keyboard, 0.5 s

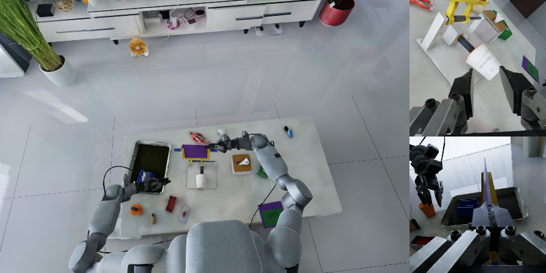R 0 1194 485, -98 21 -1, 3 20 98, 3. L -223 1302 317, 88 37 30, 48 -66 -58, 27. Camera 1474, -1 91 42, 100 1 0

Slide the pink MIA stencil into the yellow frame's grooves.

R> f2 s1 z19 L> x1
